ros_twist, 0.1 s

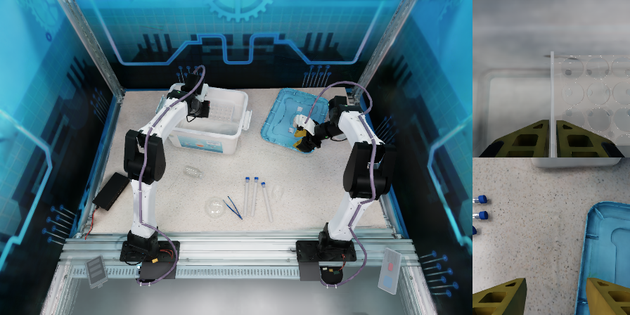R 383 -226 133, 15 68 -72, 98 -20 1, 40. L 533 149 128, 53 -10 -84, -18 -98 0, 2. Camera -165 2 959, 50 0 -87, 0 -100 0

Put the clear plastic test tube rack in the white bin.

right_twist: {linear: {x: 0.000, y: 0.000, z: 0.000}, angular: {x: 0.00, y: 0.00, z: 0.00}}
right_gripper: {position: 0.040}
left_twist: {linear: {x: 0.002, y: 0.004, z: -0.074}, angular: {x: 0.02, y: 0.04, z: -0.02}}
left_gripper: {position: 0.000}
